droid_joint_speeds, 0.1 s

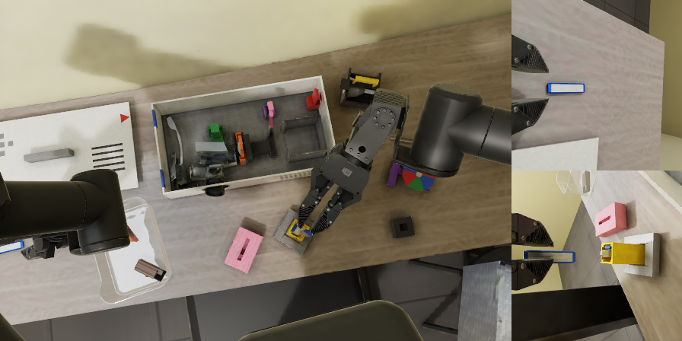R joints 109 -122 -85 -112 150 10 -70, 222 -72 185, -59 52 -62, -65 -76 -2, 16. L joints 80 146 25 -108 -116 -74 1, 284 504 50, -6 70 -72, 100 8 -1, 33. Camera 202 34 990, 16 -3 -99, -16 -99 0

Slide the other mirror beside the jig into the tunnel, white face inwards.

[-0.14, -0.11, 0.29, 0.19, -0.09, 0.18, 0.06, 1.00, 0.01, 0.01, -0.02, 0.01, 0.07, 0.02, -0.07, 0.71]
